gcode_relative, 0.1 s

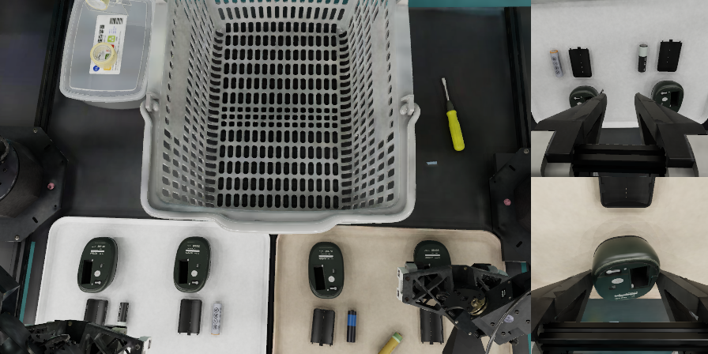R -117 -262 33, 29 1 -96, -2 100 0, 57. L -239 207 170, -1 0 -100, 4 100 -1, 25. Camera -163 -14 797, 24 4 -97, 5 -100 -3

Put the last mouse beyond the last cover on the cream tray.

T1 G91 G1 X0.0 Y0.0 Z0.0 A0.0 B0.0 C0.0 S16.4
T2 G91 G1 X0.0 Y0.0 Z0.0 A0.0 B0.0 C0.0 S26.2
